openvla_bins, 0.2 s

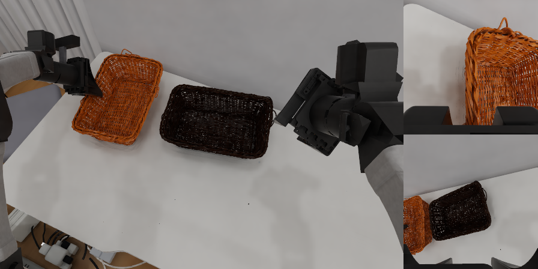R 160 -10 561, -8 -17 98, 82 55 16, 56. L -317 -121 933, 49 -1 87, 87 -1 -49, 13. Camera 802, 0 -52 -85

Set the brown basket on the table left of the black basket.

128 128 128 128 128 128 192 128 128 128 129 128 128 0
